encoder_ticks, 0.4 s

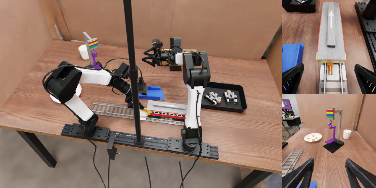R joints 16 115 79 5 -72 -30, 416 33 214, 1 99 -14, 100 -1 -1, 54. L joints -34 75 35 -18 39 44, 184 3 107, 0 -76 -65, -100 -1 1, 89. Camera -472 -96 919, 65 11 -75, 17 -99 0
2227,3360,2944,2106,1230,1712,54,1663,2899,2452,1839,2494,2554,89

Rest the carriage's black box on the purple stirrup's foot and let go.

2229,3355,2947,2108,1230,1713,54,1610,2933,2453,1911,2458,2498,89
